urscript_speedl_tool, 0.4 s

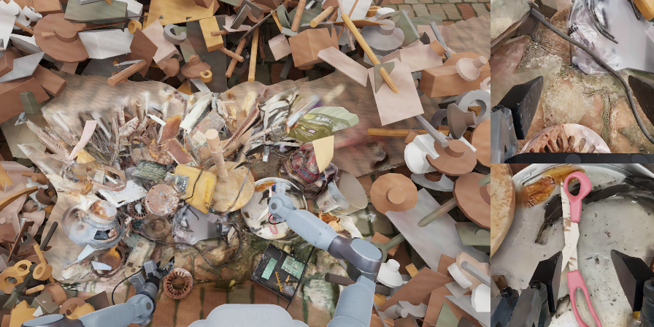R 146 1396 542, 4 91 42, 99 1 -11, 45. L -364 1431 271, 10 69 72, 90 -38 23, 74. Camera 1551, 0 88 47, 100 0 0

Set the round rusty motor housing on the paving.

speedl(in_tool([0.000, 0.000, 0.000, 0.00, 0.00, 0.00]), a=5) # right
rq_move(140) # right
speedl(in_tool([0.118, 0.055, 0.029, -0.24, 0.33, -0.44]), a=5) # left
rq_move(67) # left
